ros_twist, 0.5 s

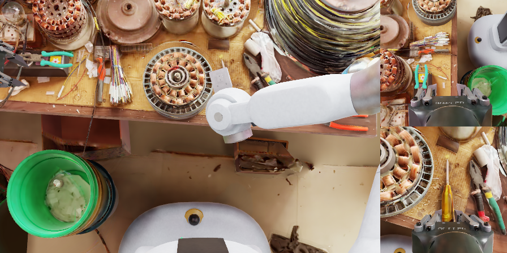R 421 -102 434, 30 -13 -94, 22 -95 21, 27. L 453 386 597, -2 -31 -95, -100 5 0, 44. Camera 142 16 1583, 19 0 -98, -2 -100 0

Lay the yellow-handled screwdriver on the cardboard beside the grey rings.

right_twist: {linear: {x: 0.001, y: -0.001, z: 0.001}, angular: {x: 0.00, y: 0.00, z: 0.00}}
right_gripper: {position: 0.044}
left_twist: {linear: {x: 0.000, y: 0.000, z: 0.000}, angular: {x: 0.00, y: 0.00, z: 0.00}}
left_gripper: {position: 0.045}
